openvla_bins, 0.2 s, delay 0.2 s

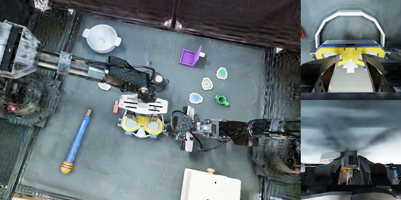R 60 104 704, -81 6 58, -12 96 -27, 26. L -26 69 682, -2 49 87, 99 12 -4, 41. Camera 727, 1 -27 -96

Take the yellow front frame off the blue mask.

128 128 128 128 128 128 0 128 128 127 128 130 128 155
